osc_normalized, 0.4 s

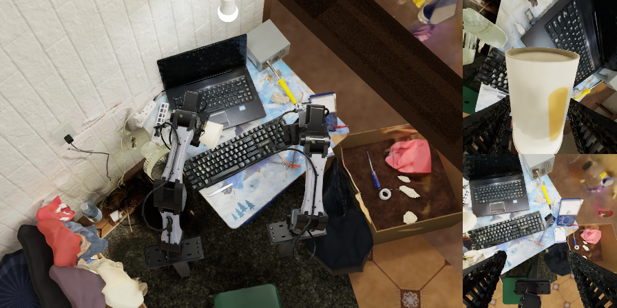R 273 -274 711, 49 0 -87, -2 -100 -2, 94. L 385 58 584, 19 -20 -96, 82 -51 26, 80. Camera -355 84 2518, 31 -6 -95, -19 -98 0

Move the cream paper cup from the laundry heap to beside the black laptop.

[0.000, 0.000, 0.000, 0.000, 0.000, 0.000, -1.00, 0.188, -0.092, -0.223, -0.018, 0.068, 0.095, -0.67]
